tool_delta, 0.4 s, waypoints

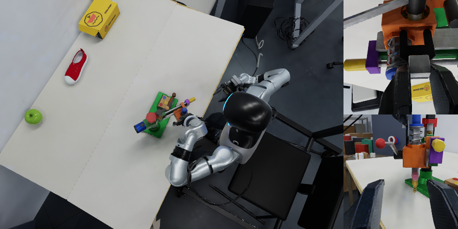R 215 1026 335, -79 -21 -58, -60 2 80, 36. L 53 963 225, -26 85 45, -89 -3 -45, 15. Camera 1159, 0 97 24, 100 0 0

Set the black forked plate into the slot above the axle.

R500500500500500500501 L507499511500500501485
